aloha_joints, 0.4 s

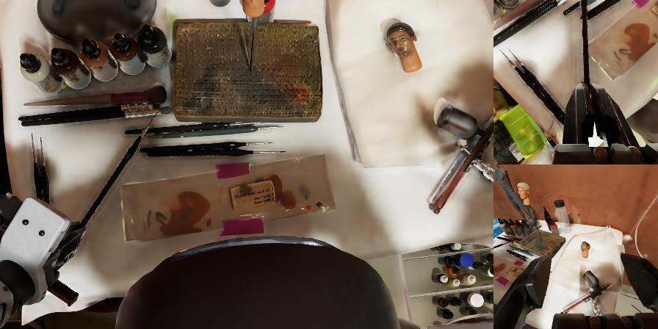R joints 15 -16 -70 -38 22 49 80, 170 -281 198, 88 39 -28, 38 -92 -8, 80. L joints 49 66 18 -36 -39 23 -20, 148 207 46, 49 -41 -77, -62 -78 3, 5. Camera 92 11 719, 16 -2 -99, -11 -99 0
[0.854, 1.158, 0.319, -0.636, -0.680, 0.398, -0.346, 0.06, 0.264, -0.288, -1.221, -0.657, 0.386, 0.860, 1.405, 1.00]

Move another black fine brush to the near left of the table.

[1.011, 0.720, 0.246, -0.794, -0.719, 0.467, 0.118, 0.00, 0.264, -0.288, -1.221, -0.657, 0.386, 0.860, 1.405, 1.00]
